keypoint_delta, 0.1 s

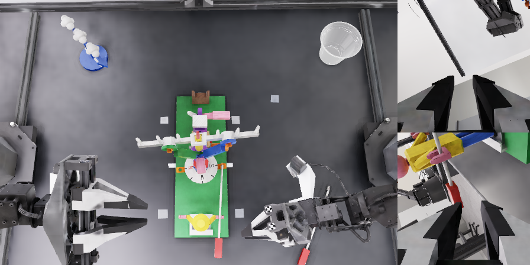R 88 706 4, -90 41 -17, 44 88 -17, 18. L -86 474 29, 100 6 -1, 4 -44 90, 18. Camera 800, -1 96 29, 100 1 0

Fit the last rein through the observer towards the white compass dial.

R501489508512537501528536495 L501496498500498504500501496
